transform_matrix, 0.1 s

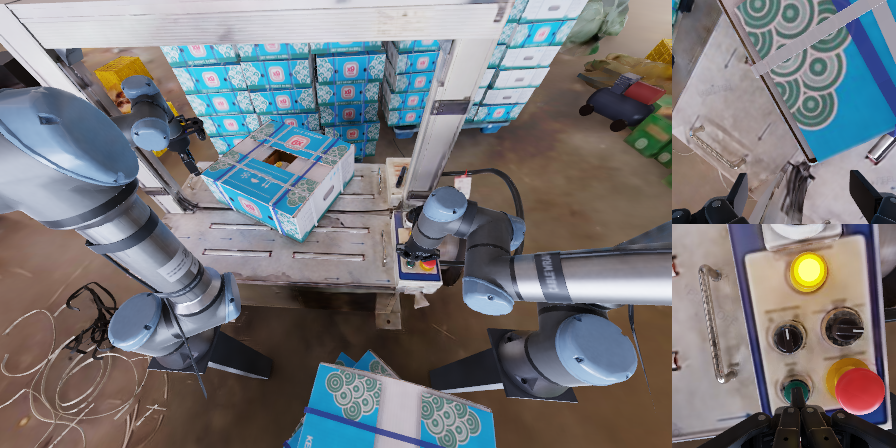R 257 -189 71, 9 0 -100, -13 -99 -2, 0. L 548 597 193, 16 11 -98, -80 -57 -19, 88. Camera -115 3 757, 59 7 -80, 7 -100 -4
right matrix: 0.987 -0.134 0.086 0.257 -0.135 -0.991 0.003 -0.189 0.085 -0.015 -0.996 0.071; gripper: 0.000
left matrix: 0.583 -0.797 0.159 0.548 -0.812 -0.573 0.111 0.597 0.003 -0.193 -0.981 0.193; gripper: 0.088

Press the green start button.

right matrix: 0.987 -0.136 0.087 0.257 -0.136 -0.991 0.002 -0.190 0.086 -0.014 -0.996 0.067
left matrix: 0.583 -0.797 0.158 0.548 -0.813 -0.572 0.110 0.597 0.003 -0.193 -0.981 0.193
